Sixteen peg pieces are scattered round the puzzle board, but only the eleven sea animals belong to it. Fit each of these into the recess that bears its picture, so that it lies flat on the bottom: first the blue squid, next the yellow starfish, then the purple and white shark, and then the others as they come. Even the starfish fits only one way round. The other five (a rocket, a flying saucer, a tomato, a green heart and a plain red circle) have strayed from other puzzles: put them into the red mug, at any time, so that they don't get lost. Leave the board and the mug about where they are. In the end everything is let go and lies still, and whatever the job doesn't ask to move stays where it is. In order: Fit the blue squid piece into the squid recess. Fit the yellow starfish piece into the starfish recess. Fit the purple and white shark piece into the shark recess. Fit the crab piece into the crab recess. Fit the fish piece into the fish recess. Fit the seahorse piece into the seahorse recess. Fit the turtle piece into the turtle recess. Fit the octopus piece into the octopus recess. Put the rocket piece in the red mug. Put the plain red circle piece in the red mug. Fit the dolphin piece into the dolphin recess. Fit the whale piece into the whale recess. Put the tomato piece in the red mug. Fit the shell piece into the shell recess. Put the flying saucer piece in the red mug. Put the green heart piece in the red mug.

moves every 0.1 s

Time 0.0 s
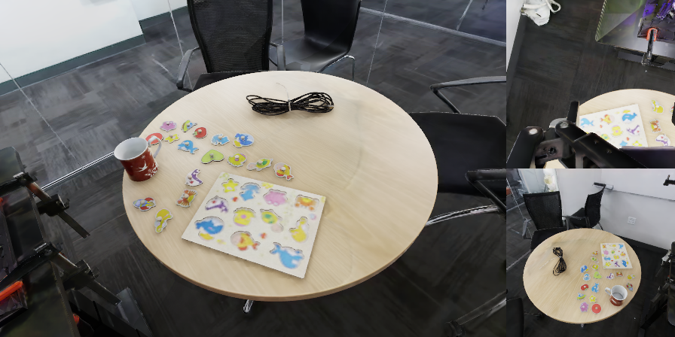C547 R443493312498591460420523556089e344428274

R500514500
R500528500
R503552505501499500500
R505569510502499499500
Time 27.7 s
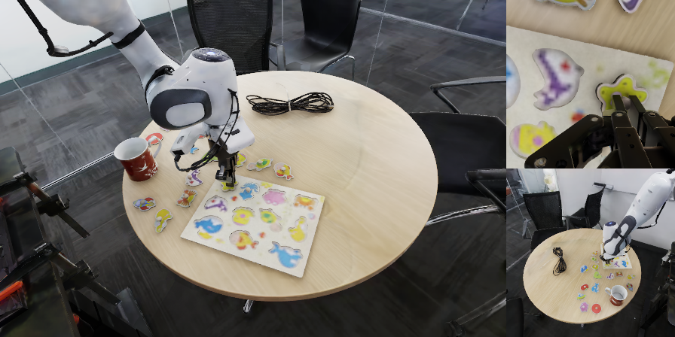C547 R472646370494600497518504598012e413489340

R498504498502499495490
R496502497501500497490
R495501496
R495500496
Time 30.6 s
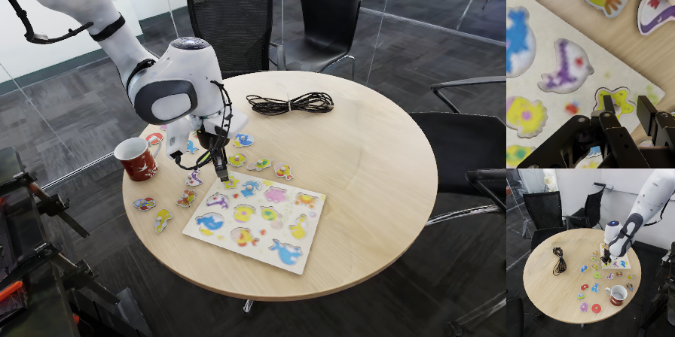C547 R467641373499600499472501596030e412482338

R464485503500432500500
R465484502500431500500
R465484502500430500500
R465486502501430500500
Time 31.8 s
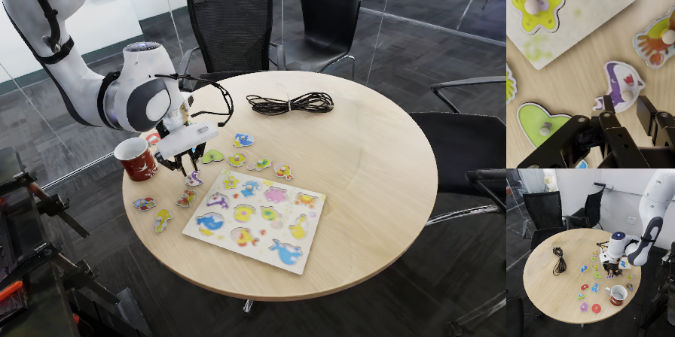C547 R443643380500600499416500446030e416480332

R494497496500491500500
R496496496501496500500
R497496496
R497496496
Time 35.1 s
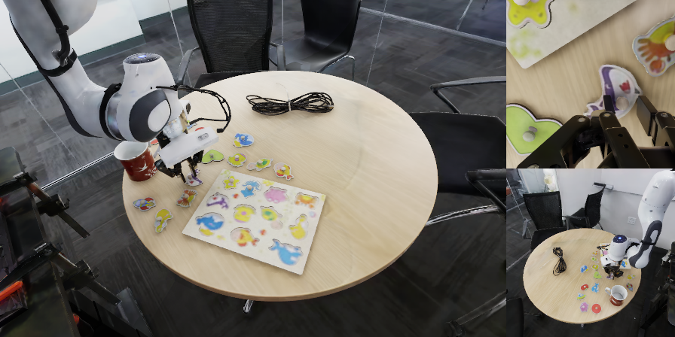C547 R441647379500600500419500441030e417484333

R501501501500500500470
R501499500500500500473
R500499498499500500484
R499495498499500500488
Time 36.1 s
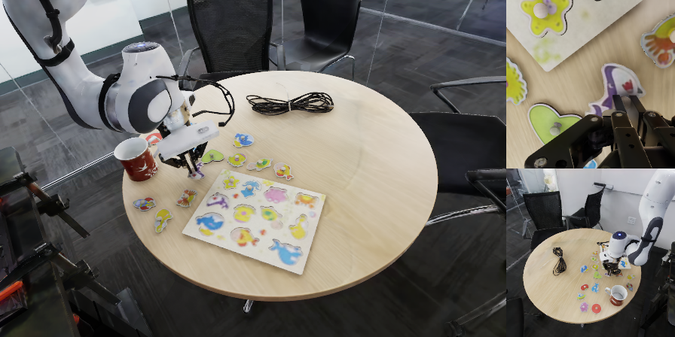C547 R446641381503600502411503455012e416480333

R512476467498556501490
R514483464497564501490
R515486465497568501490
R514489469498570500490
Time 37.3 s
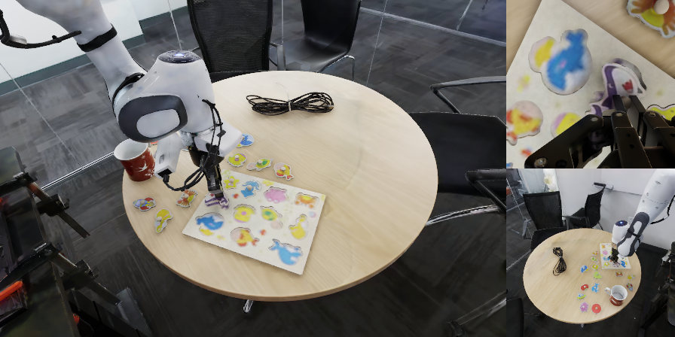C547 R466642357500600494485506599012e414479335

R496508497499514504490
R494504499499507504490
R493501500500504504490
R493500500500503504490
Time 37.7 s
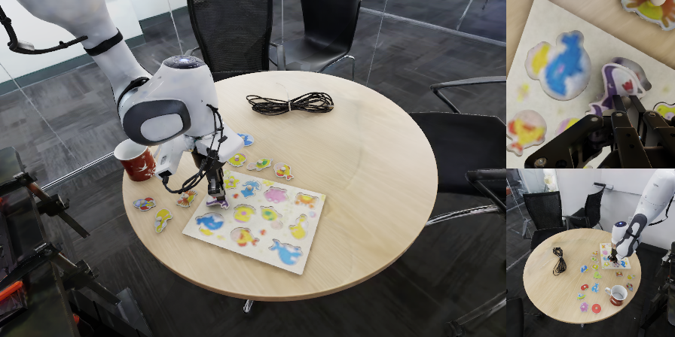C547 R466643357499600494493506600012e414481336

R492499499500502504490
R494499500500501503490
R495499500
R497498501
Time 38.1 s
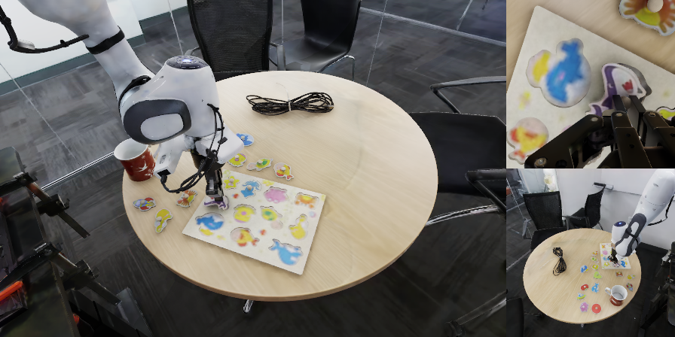C547 R465644357497600494495506600012e414481336

R498498500
R499498500
R499498500
R499498500
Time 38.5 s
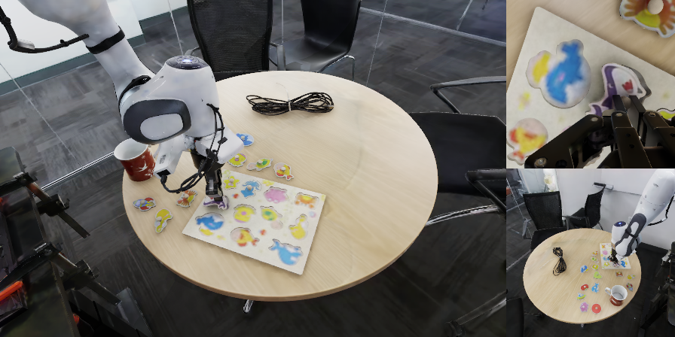C547 R465644357496600494494506600012e414481336

R499498500
R499498500
R499498500
R499498500
R499498500
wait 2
R499499499
R499499498
R500500502
R502500505500501501490
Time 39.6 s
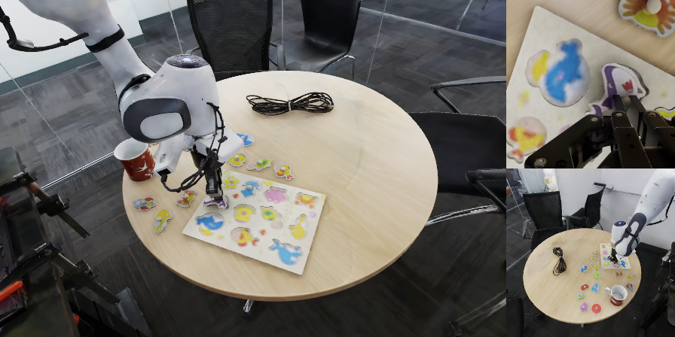C547 R465643357496600494494506600012e414481336

R502503505
R503506505
R504509504
R505511504
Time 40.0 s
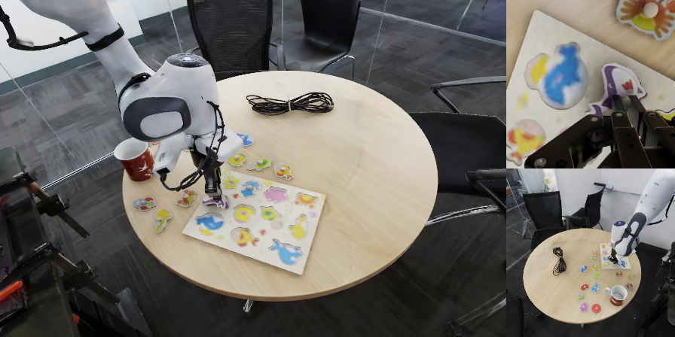C547 R464643358495600494494506600012e414481336

R505513503
R506515503
R506516503
R507516504
R507515505
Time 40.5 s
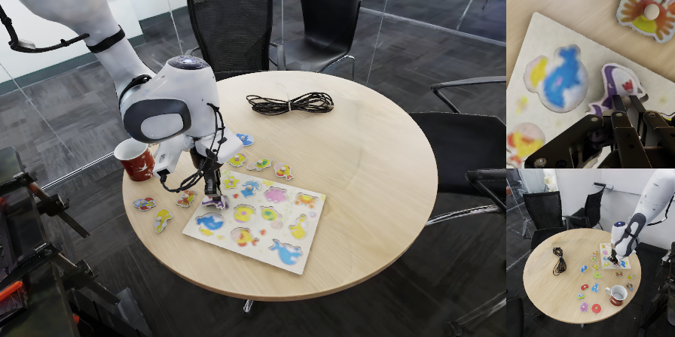C547 R464644357495600494494506600012e414481336

R508513505
R508512506
R508511506
R508511505
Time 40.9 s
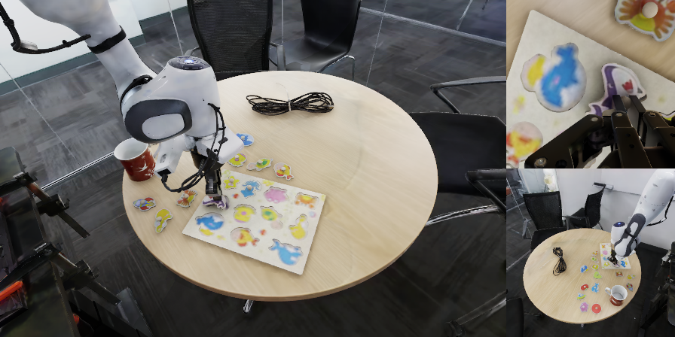C547 R464644358495600494494506600012e414482336

R507511505
R507511504
R506511504
R506511503501500498490
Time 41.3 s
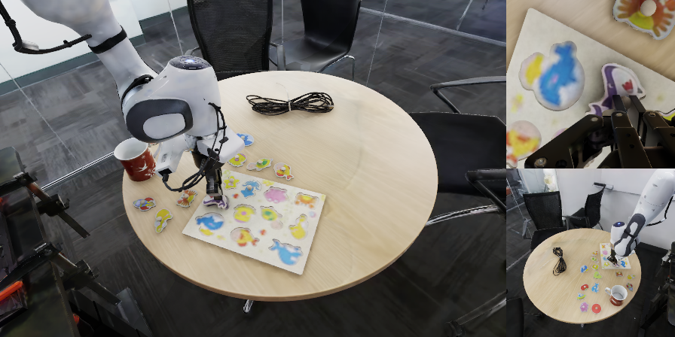C547 R465645358495600494494506600012e415482336

R505511502502501498490
R504508501503501497490
R504505500503500496490
R502504499503500497490
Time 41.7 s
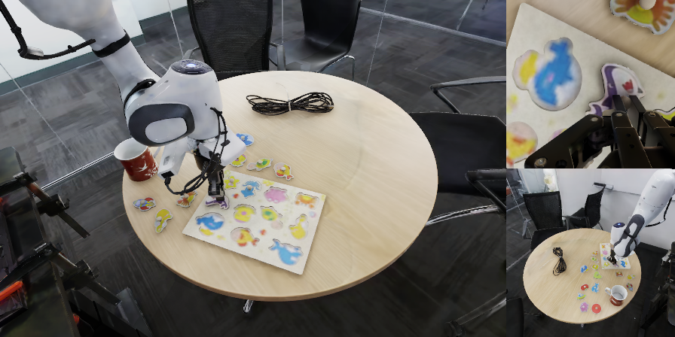C547 R466646359496600496495504600012e416484335

R500504498502499498490
R499503498
hold
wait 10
R499500498502497499490
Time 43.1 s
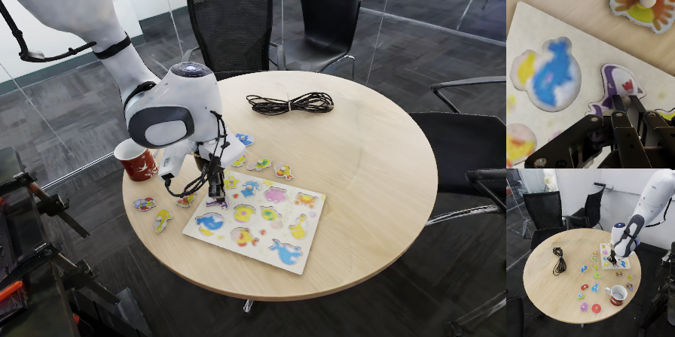C547 R466647359496600497496503600012e416484334

R500501499502497501490
R500501499501498502490
R500501499500498503490
R500501499499498503490
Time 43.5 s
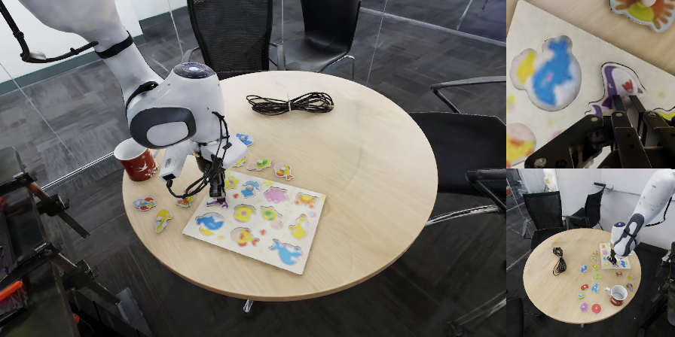C547 R466647359494600498495502600012e417484333

R500501499499498502490
hold
R500502498
R500502498500498499490
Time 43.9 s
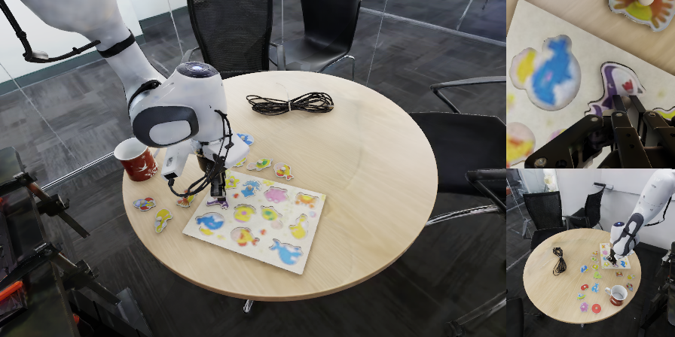C547 R466647359493600498495502600012e417485333

R499502498500498498490
R499502498501498496490
R498502498501499495490
R498502497501499494490
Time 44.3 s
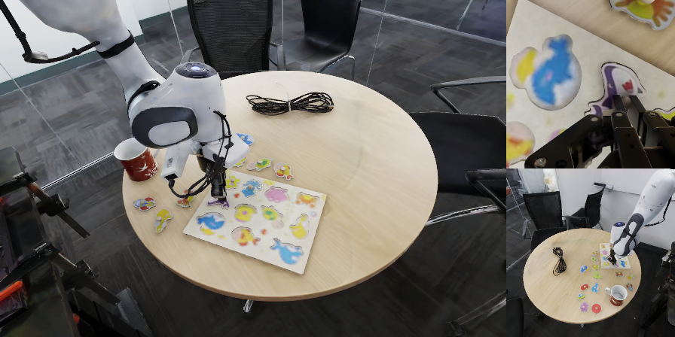C547 R467647359495600498494502600012e418485333

R496501497501499496490
R496501497501500497490
R496501497
R496501497
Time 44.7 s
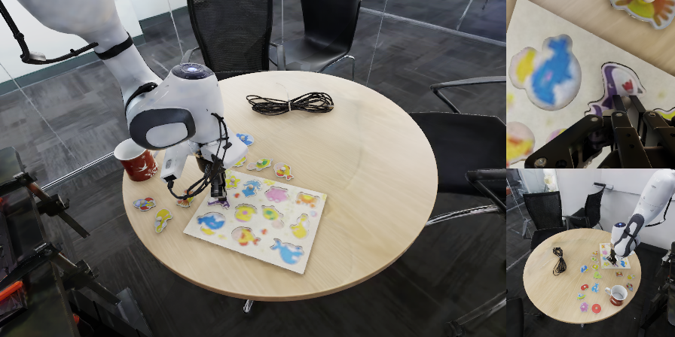C547 R467647359496600499494501600012e417485333

R496501497
R496501497
R496501497
R496501497
R496501497
R496501497
R496501497
R496501497
R496501497
R495501494
R494501491
R493501489
R492501487
R492501486
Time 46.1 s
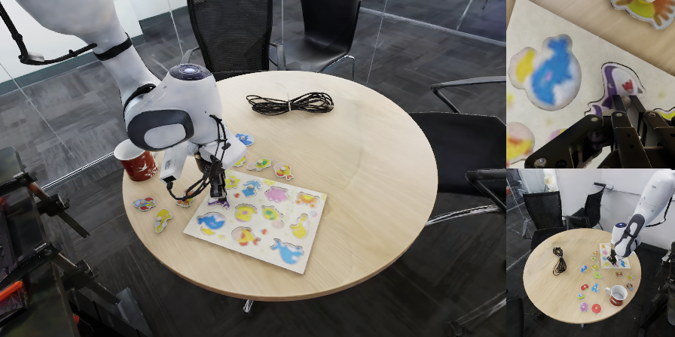C547 R467647359497600499494501600012e418485333

R492501486
R492501486
R492501487
R492501487
R492501488
R492501488
R492501489
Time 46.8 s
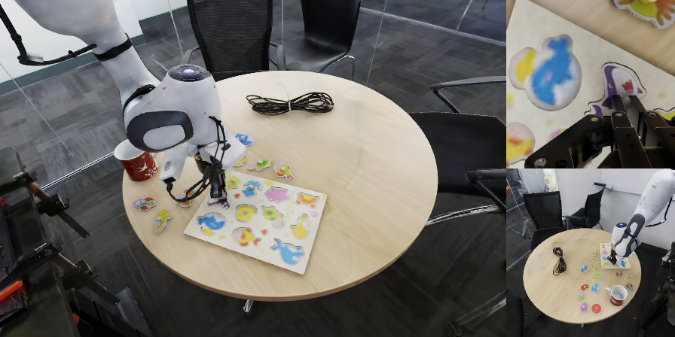C547 R467647359498600500493500600012e418485333

R492501489499500499518
R492501489499500499518
R492497489499500499518
R492493492499500499509
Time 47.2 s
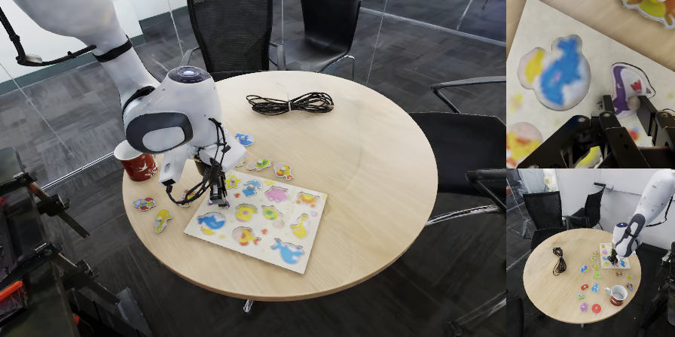C547 R467647357498600499494501600030e418484332

R492484496
R492476496
R491468496
R492460496
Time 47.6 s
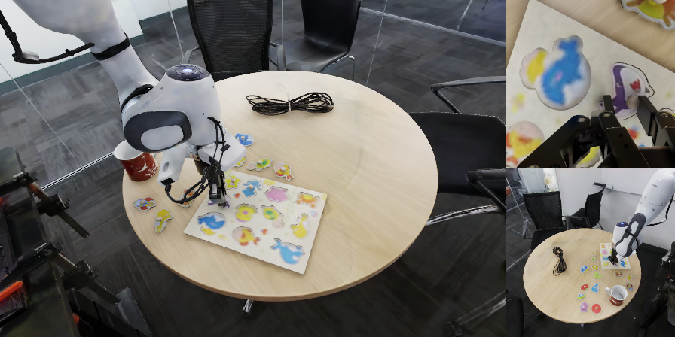C547 R467645357498600499494501600030e418483332

R488464497500501499500
R483472497
R463483501499505500500
R445491507500508499500
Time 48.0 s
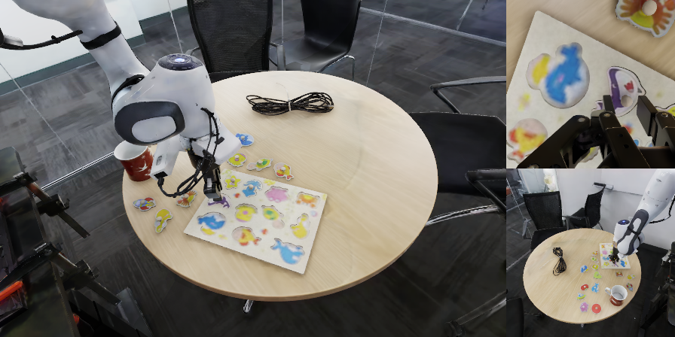C547 R463642358498600499494500600030e415479333

R435496512500511498500
R432497514500512497500
R449494508500510497500
R467491503500508497500
